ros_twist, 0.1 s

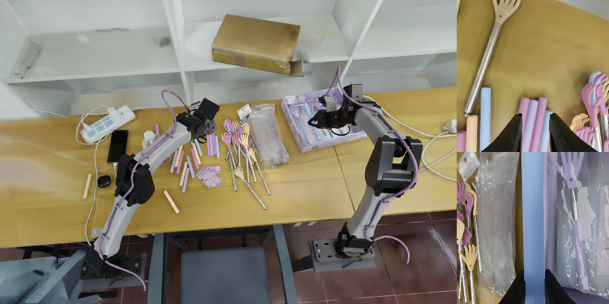R 467 -371 138, 40 50 -77, 17 -86 -48, 11. L 506 62 106, 57 -3 -82, 24 -95 20, 20. Camera -85 -15 974, 47 -1 -88, -7 -100 -2

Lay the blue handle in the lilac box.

right_twist: {linear: {x: 0.088, y: -0.247, z: -0.030}, angular: {x: -0.59, y: -0.13, z: 0.06}}
right_gripper: {position: 0.000}
left_twist: {linear: {x: 0.002, y: 0.033, z: -0.123}, angular: {x: 0.00, y: 0.08, z: -0.05}}
left_gripper: {position: 0.020}
